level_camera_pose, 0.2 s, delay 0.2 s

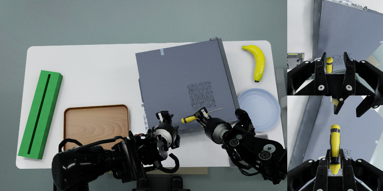R 167 1001 174, -29 84 46, -46 -55 70, 22. L 74 1010 158, 29 84 46, -40 -32 86, 45. Camera 1252, -3 97 25, 100 3 0
R542750293471584546454445570022 L518753289529584546460468586045

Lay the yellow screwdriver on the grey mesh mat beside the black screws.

R553754289465586538469451581005 L507749290527587542467468589046
